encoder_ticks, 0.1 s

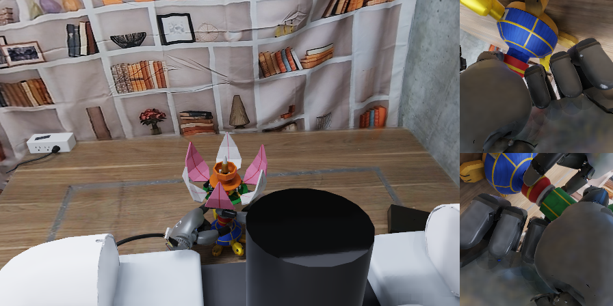R joints -63 -32 -37 -121 7 -28 -25, 495 14 123, 34 87 -35, -85 45 28, 63, tips -40 -137 230, -36 -209 230, -7 -148 128, 12 -151 122, 32 -151 116. L joints 73 10 14 -99 41 -4 3, 500 13 69, 33 -80 -50, 93 38 1, 39, tips -44 145 232, -45 195 233, -12 147 136, 10 150 133, 29 151 125. Camera -204 71 813, 80 -8 -59, -10 -99 0
1335,1686,1624,672,2124,1734,1760,63,-40,-137,230,-36,-209,230,-7,-148,128,12,-151,122,32,-151,116,2881,2162,2211,916,2515,2006,2081,39,-44,145,232,-45,195,233,-12,147,136,10,150,133,29,151,125

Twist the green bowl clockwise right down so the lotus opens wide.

1370,1619,1644,708,2153,1814,1872,66,-40,-137,230,-36,-209,230,-7,-148,128,12,-151,122,32,-151,116,2881,2162,2211,916,2515,2006,2081,0,-44,145,232,-45,194,233,-12,147,136,10,149,133,29,151,125
